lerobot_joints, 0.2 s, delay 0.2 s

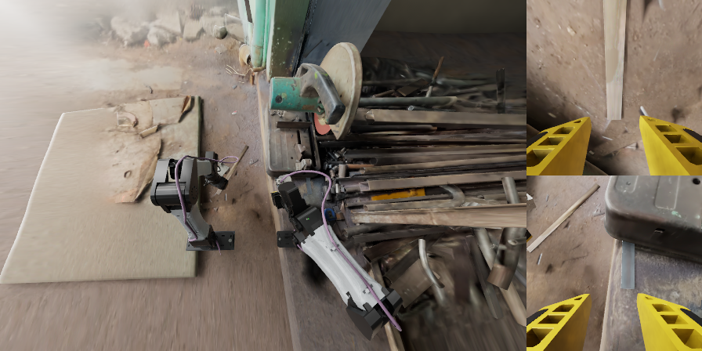R joints 30 42 27 -39 9 12, 199 -117 239, 58 15 -80, 25 -97 1, 45. L joints 2 116 51 -24 1 27, 295 206 64, 1 -1 -100, -43 -90 0, 49. Camera 39 -5 886, 35 -5 -94, -2 -100 4
{"right_j1.pos": 29.7, "right_j2.pos": 42.4, "right_j3.pos": 26.7, "right_j4.pos": -38.6, "right_j5.pos": 9.0, "right_j6.pos": 11.8, "right_grip.pos": 48, "left_j1.pos": 1.8, "left_j2.pos": 115.8, "left_j3.pos": 50.8, "left_j4.pos": -24.4, "left_j5.pos": 0.9, "left_j6.pos": 27.0, "left_grip.pos": 52}

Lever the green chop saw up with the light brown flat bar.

{"right_j1.pos": 29.9, "right_j2.pos": 42.1, "right_j3.pos": 26.4, "right_j4.pos": -36.1, "right_j5.pos": 11.1, "right_j6.pos": 13.9, "right_grip.pos": 47, "left_j1.pos": 1.1, "left_j2.pos": 119.6, "left_j3.pos": 52.3, "left_j4.pos": -22.3, "left_j5.pos": 0.5, "left_j6.pos": 28.3, "left_grip.pos": 51}
